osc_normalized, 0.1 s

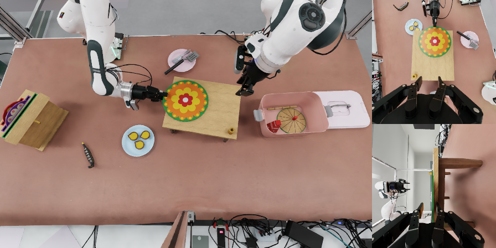R 399 -91 176, 19 98 0, 0 0 -100, 40. L 475 236 382, -5 -24 -97, -98 18 0, 50. Camera 869 35 1046, -34 -2 -94, 0 100 -2

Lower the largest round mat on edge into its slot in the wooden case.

[0.002, 0.000, -0.002, 0.000, 0.000, 0.000, 0.11, 0.000, 0.000, 0.000, 0.000, 0.000, 0.000, -0.12]
